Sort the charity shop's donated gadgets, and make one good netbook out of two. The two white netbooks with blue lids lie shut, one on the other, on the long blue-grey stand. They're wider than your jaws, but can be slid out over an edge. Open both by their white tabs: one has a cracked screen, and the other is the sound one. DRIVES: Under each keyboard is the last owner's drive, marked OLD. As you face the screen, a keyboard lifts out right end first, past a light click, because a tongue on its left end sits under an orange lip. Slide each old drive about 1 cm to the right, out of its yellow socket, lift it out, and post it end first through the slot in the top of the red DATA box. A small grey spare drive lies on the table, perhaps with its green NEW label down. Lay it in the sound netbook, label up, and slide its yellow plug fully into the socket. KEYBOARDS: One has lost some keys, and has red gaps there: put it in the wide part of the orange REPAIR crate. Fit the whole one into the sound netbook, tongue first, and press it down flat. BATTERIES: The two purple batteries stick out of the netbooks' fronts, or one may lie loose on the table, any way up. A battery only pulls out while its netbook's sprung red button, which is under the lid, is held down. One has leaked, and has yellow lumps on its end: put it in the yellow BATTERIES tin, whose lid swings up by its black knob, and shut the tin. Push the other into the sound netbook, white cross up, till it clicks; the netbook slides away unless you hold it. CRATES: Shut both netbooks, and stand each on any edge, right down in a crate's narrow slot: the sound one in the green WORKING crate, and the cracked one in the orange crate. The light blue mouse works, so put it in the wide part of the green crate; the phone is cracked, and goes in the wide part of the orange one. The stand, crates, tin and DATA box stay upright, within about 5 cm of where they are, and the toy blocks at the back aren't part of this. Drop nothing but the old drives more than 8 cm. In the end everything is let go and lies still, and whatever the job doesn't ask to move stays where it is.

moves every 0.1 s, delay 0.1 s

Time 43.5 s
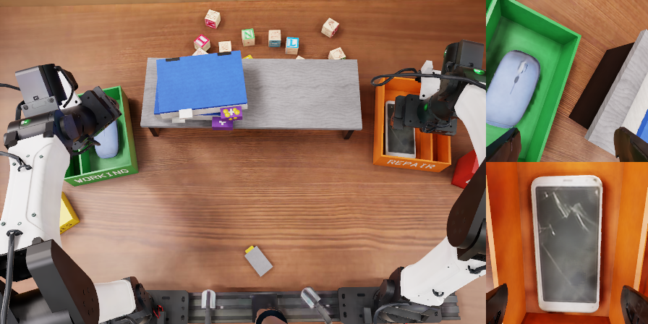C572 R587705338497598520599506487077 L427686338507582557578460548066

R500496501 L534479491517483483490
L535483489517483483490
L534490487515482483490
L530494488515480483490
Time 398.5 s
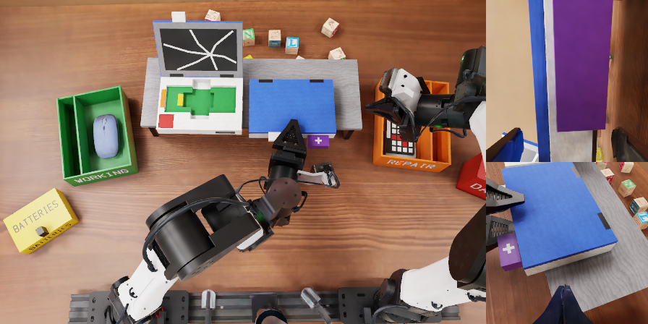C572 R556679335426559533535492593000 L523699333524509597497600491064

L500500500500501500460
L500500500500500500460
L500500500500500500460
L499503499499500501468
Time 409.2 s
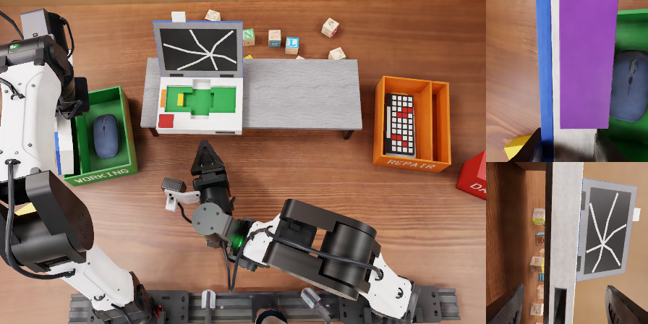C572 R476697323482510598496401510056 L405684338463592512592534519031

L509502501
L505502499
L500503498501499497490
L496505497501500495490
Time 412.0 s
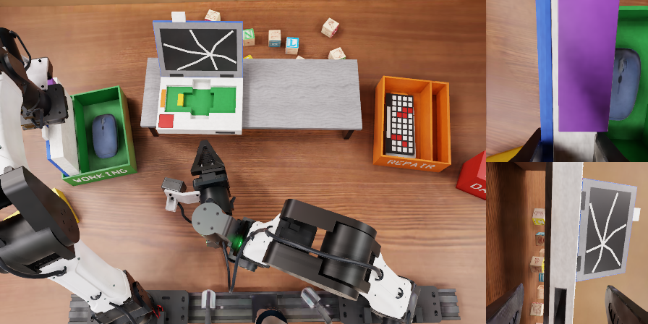C572 R476697323482510598496401510056 L400689336489598518598507520031

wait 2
L500505499499499497490
L499510499498499495490
L498513499498499493490
L499514499498500494490
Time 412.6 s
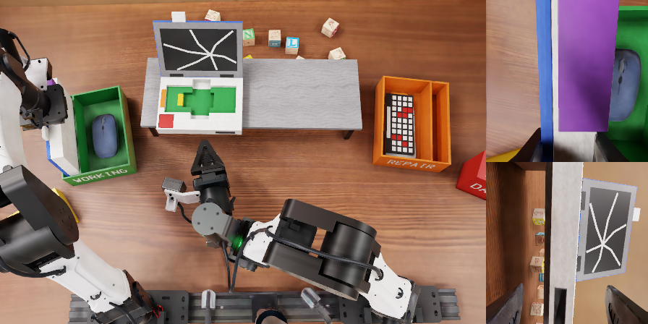C572 R476697323482510598496401510056 L399690336491598517598506520031

L500510500499500495490
L500508500500500496490
L501506500500499496490
L501509499499499497490
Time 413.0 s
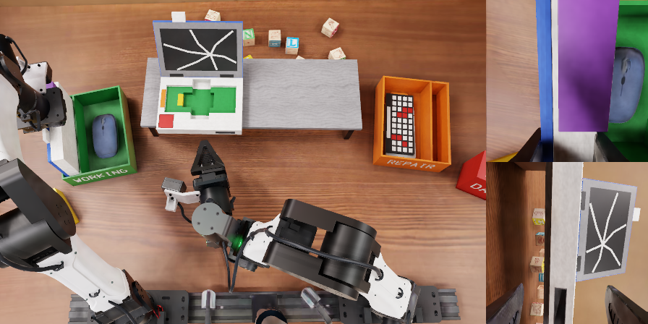C572 R476697323482510598496401510056 L399693336494598517598502520031

L502511498
L502512498
L502510497
L503508497
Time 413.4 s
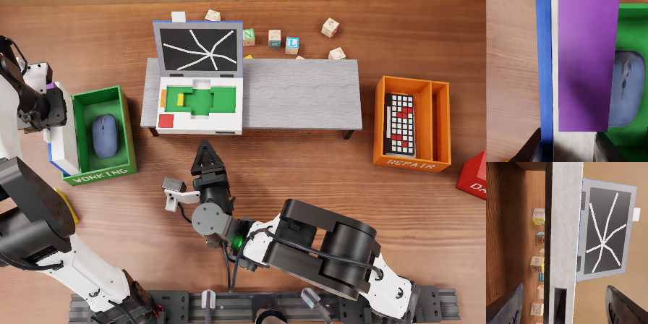C572 R476697323482510598496401510056 L398694337495598517598502520031

L503506497
L503506497
L503506497
L503506497
L503506497
L502504498
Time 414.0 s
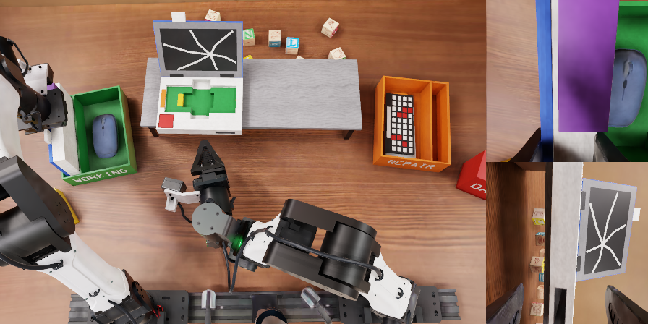C572 R476697323482510598496401510056 L398695336495598517598501520031

L502504498
L502504498
L502504498499500498524
L502504498499500498524
L502503498499500499520
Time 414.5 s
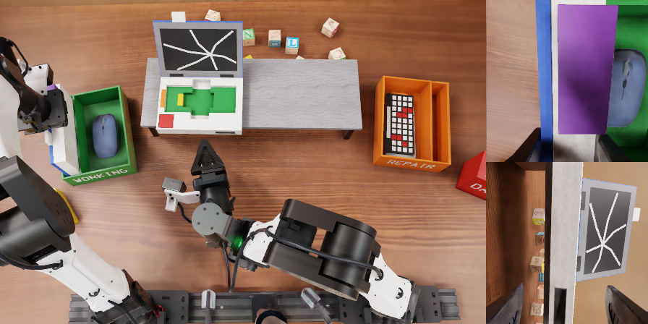C572 R476697323482510598496401510056 L399695336496599517598500520044

L499502498
L498501498
L498501499
R497501510 L497486499
R495502521 L496472499500500502500
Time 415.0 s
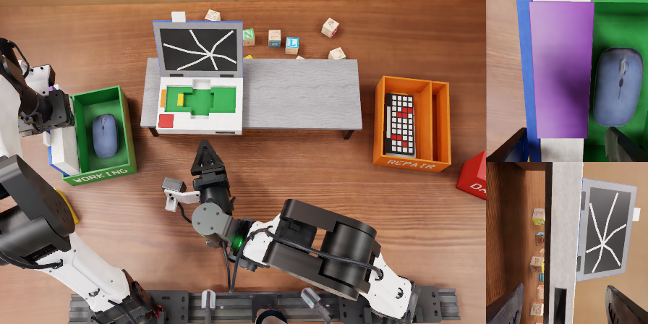C572 R476697323482510598496401510056 L400696336498599516598499520054

R494501518 L493457508503500504500
R495503515 L489449517506500506500
R497508508 L491455528507503503500
R496508506500501497500 L493464537508506500500
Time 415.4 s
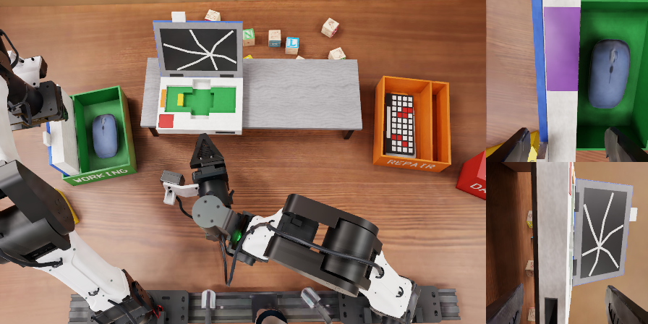C572 R476695326481509598499400509056 L399685336499599514598498520054

R497508506500501497500 L497472541508508498500
R497509506500501497500 L506477543511512496460
R499509505500501496500 L512479544514516494460
R501506504500501497500 L517483538517519492467
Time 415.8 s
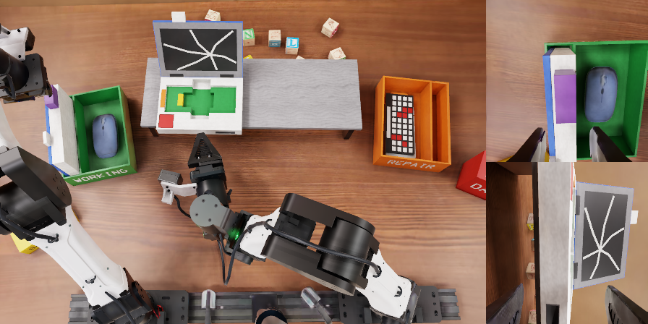C572 R475696326481509598498400509056 L397678347503598520599494515024

R501502502 L521487533518522491485
L523488530519523490500
L523489529519523490500
L524489529519523490500
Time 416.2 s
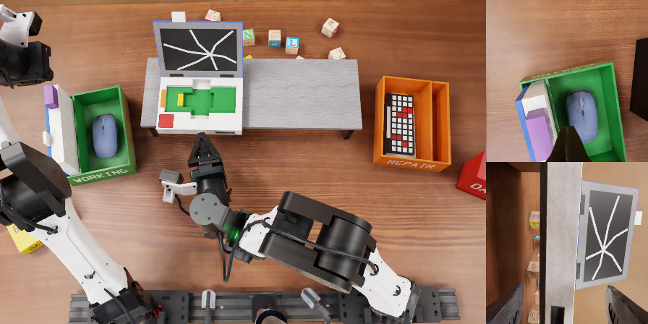C572 R475697327482510598496400509056 L402677355517593532598483497000

L524489528520523489500
L523487528521523490500
L522486528522523490500
L524485531523522490500
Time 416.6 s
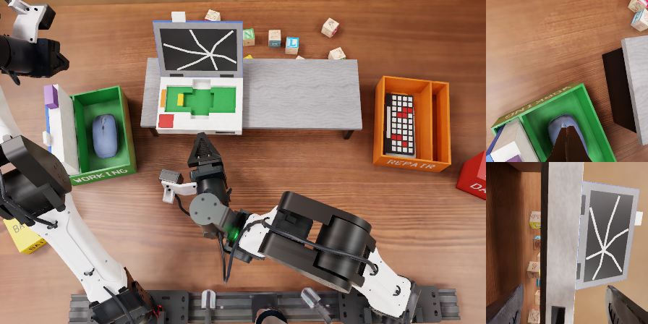C572 R475697327482510598496400509056 L409677362536585539593473475000

L526485534524521491500
L529484535525521491500
L532484534524521491500
L537485533525522491500
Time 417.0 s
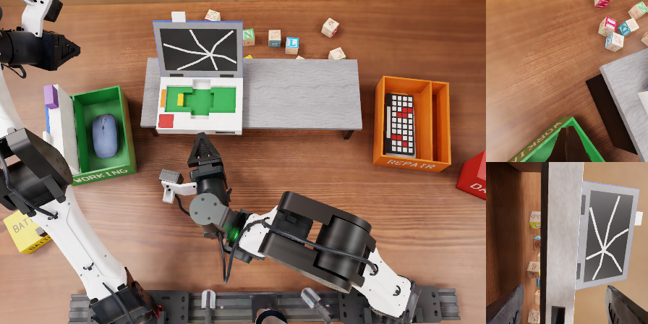C572 R475697327482510598496400509056 L413678370551573546584470455000

L541488532525522490500
L541489528525521490500
L540489524525520490500
L540491519525520490500
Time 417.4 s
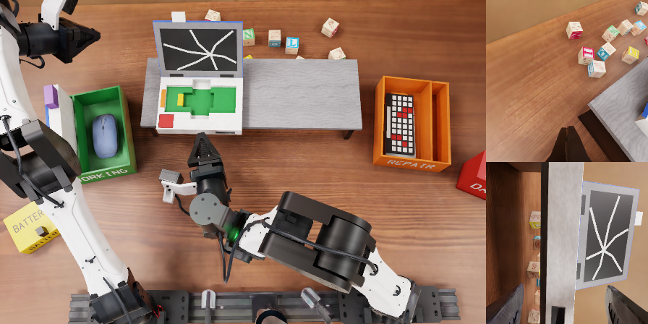C572 R475697327482510598496400509056 L423679380566558549571474435000

L542496515524520489500
L541503512521519489500
L538505509517517490500
L533502507515514491500
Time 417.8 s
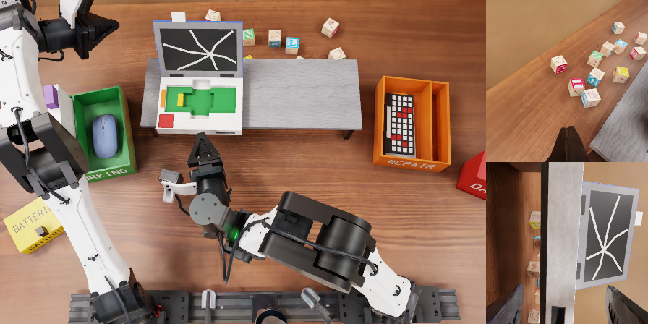C572 R475697327482510598496400509056 L432679386578541548558485420000

L524497504512511493500
L521496502510509494500
L519496503510508495500
L519496504510508495500
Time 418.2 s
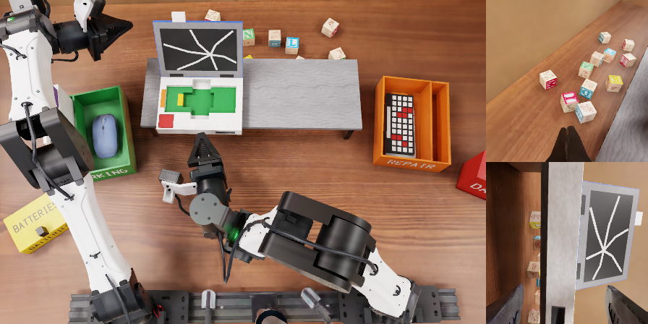C572 R475697327482510598496400509056 L437681387584532545550490414000

L520498502508508495500
L519499503508508496500
L517498503509507496500
L517495504511507497500
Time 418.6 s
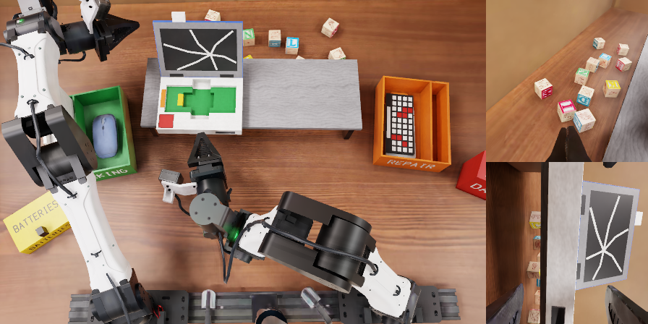C572 R475697327482510598496400509056 L441683388587527542546492411000

L515491502509506497500
L513493500506505497500
L511495500504504498500
L509496500504504498500
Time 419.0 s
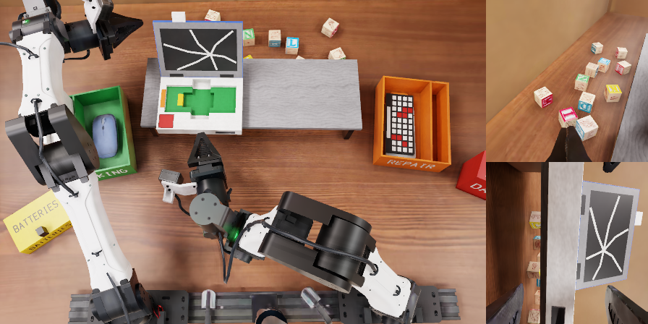C572 R475697327482510598496400509056 L442682389588523541543496410000

L509497500504504499500
L509495501504503499500
L507492501505503500500
L505491500503502500500
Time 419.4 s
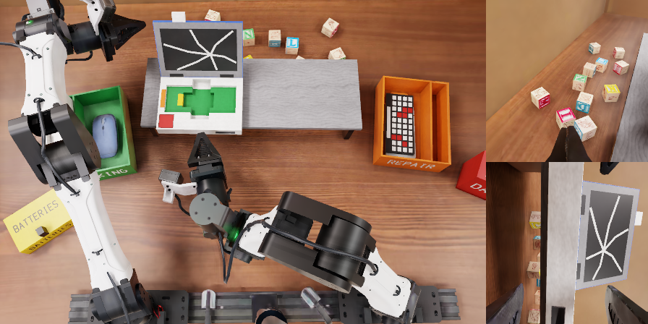C572 R475697327482510598496400509056 L444684389589522539541496409000

L502492500
L499497501
hold
hold
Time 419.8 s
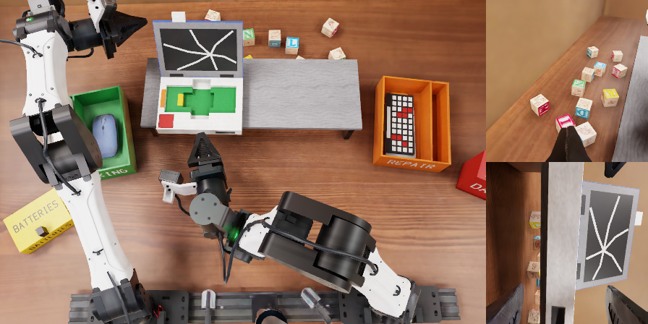C572 R475697327482510598496400509056 L445681389590521539540499408000

L500502500
L499503500
L499503500
L500502500
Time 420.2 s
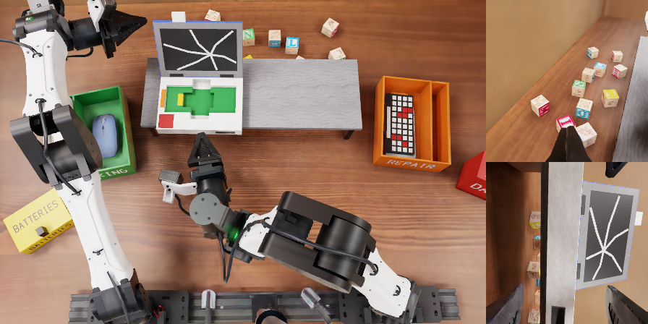C572 R475697327482510598496400509056 L445681389590521539540499408000

hold
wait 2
R499501506
R497502512499500501500
R497502515
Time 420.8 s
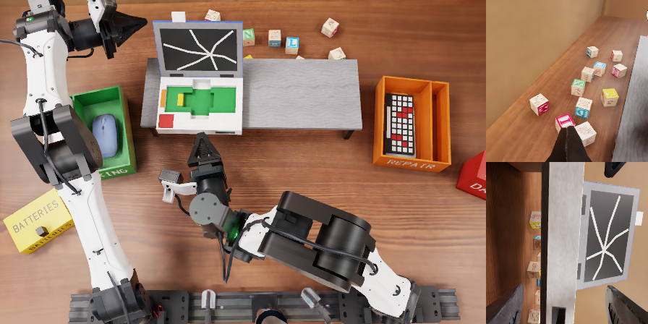C572 R475697328482510598496400509056 L445682389590521539540498408000

R497501514
R496502511
R496502507
R497502507499500501500
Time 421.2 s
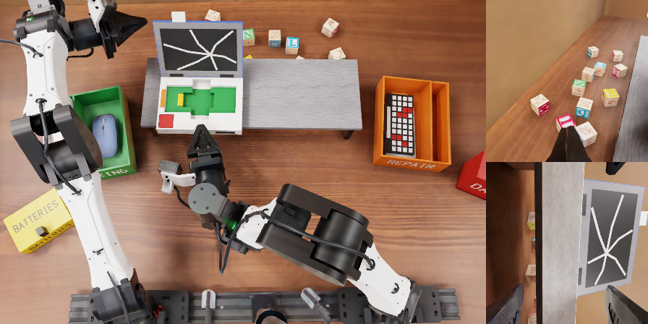C572 R474697332483510598497400509056 L445682389590521539540499408000

R497502508
R497502509
R498503509
R498502506
